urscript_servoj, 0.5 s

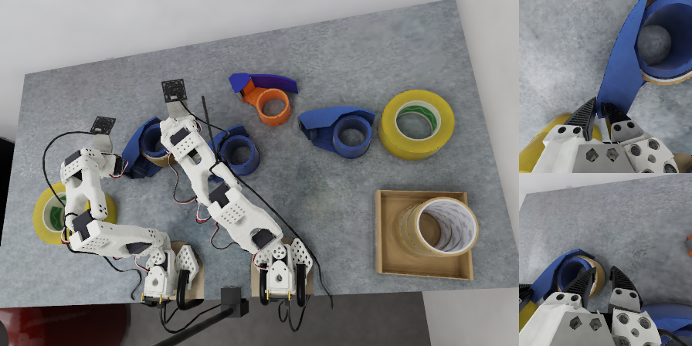R joints -39 26 -10 33 -117, 278 74 84, 57 38 -73, 20 -92 -33, 18. L joints -35 5 16 56 -130, 199 223 57, 22 9 -97, -21 -97 -13, 3. Camera -19 -200 700, 26 18 -95, -4 -98 -19
servoj([-0.6799, 0.4527, -0.1801, 0.5765, -2.0494]) # right
rq_move(214) # right
servoj([-0.6140, 0.0801, 0.2878, 0.9840, -2.2603]) # left
rq_move(248) # left

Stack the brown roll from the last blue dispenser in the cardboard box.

servoj([-0.7200, 0.4796, -0.1391, 0.5224, -2.0657]) # right
rq_move(211) # right
rq_move(255) # left
